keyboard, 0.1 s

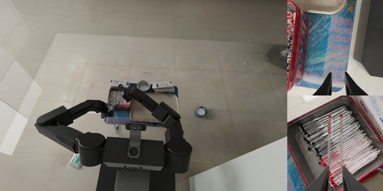R -135 1139 686, -48 82 30, 54 1 84, 19. L -221 1150 533, 42 91 4, 10 0 -100, 18. Camera 1248, 1 85 52, 100 -1 0

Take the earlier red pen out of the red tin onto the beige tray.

R> a13 f5 w3
